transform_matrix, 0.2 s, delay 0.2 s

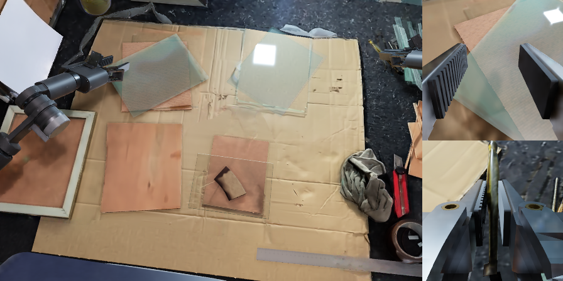R 825 -438 72, 56 42 -71, 60 -80 0, 10. L 686 307 72, 76 -24 -60, -30 -95 0, 45. Camera 49 -49 975, 43 6 -90, 14 -99 0
right matrix: 0.567 0.603 0.562 0.825 0.432 -0.798 0.421 -0.438 0.702 0.004 -0.712 0.072; gripper: 0.010
left matrix: 0.576 -0.302 0.760 0.686 -0.180 -0.953 -0.243 0.307 0.798 0.003 -0.603 0.072; gripper: 0.045

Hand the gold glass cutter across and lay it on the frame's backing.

right matrix: 0.563 0.610 0.558 0.810 0.431 -0.792 0.432 -0.417 0.705 -0.003 -0.709 0.075; gripper: 0.000
left matrix: 0.576 -0.302 0.759 0.686 -0.180 -0.953 -0.243 0.307 0.797 0.003 -0.604 0.072; gripper: 0.046
